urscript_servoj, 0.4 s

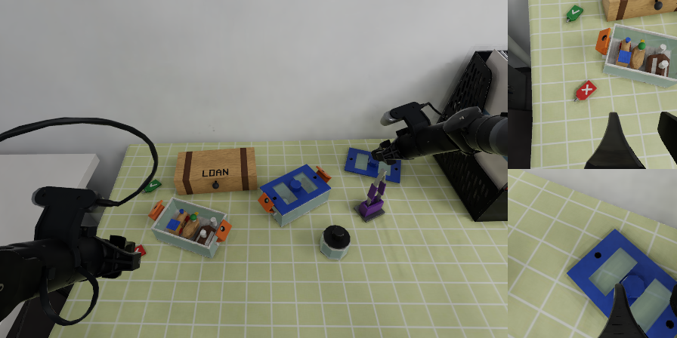R joints -3 120 -80 44 25 -62, 518 -262 67, 57 26 -78, 41 -91 0, 42. L joints -7 51 -32 -2 42 2, 222 270 162, 56 -7 -82, -12 -99 0, 36. Camera 13 42 567, 67 2 -74, 0 -100 -3
servoj([-0.0483, 2.0863, -1.3933, 0.7613, 0.4353, -1.0890]) # right
rq_move(147) # right
servoj([-0.1149, 0.8822, -0.5631, -0.0382, 0.7392, 0.0278]) # left
rq_move(162) # left

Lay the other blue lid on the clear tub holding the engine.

servoj([-0.0549, 2.1030, -1.3733, 0.8152, 0.4095, -1.1467]) # right
rq_move(143) # right
rq_move(158) # left
